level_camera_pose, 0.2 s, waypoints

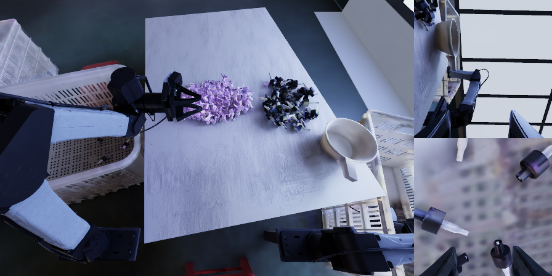R 766 866 -12, 18 98 11, 95 -15 -26, 45. L -29 373 307, 100 1 0, 1 -100 1, 46. Camera 572, 0 89 46, 100 0 0
R692716247518598511595485474045 L493593327600501500501400501046

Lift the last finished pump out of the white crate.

R693718262526595517590483459045 L492593327600501500501400501046
